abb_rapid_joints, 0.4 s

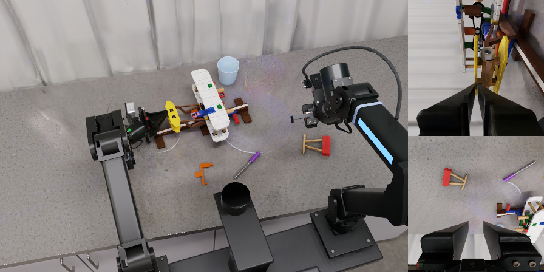R joints -5 64 45 -45 0 1, 257 -275 254, 41 -5 -91, 10 99 0, 24. L joints 1 161 78 80 67 -87, 491 92 102, 40 -92 -2, -1 2 -100, 3. Camera -237 174 1146, 50 -14 -85, -28 -96 0
T_ROB_R: MoveAbsJ [-4.8,63.9,45.0,-45.5,0.3,0.6], vmax, fine, tool0;
T_ROB_R: g_MoveTo 23.8;
T_ROB_L: MoveAbsJ [0.7,160.6,77.6,80.2,66.8,-86.5], vmax, fine, tool0;
T_ROB_L: g_MoveTo 3.4;

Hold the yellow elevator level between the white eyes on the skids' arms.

T_ROB_R: g_MoveTo 22.9;
T_ROB_L: MoveAbsJ [0.5,159.7,76.5,79.9,66.3,-85.6], vmax, fine, tool0;
T_ROB_L: g_MoveTo 0.0;
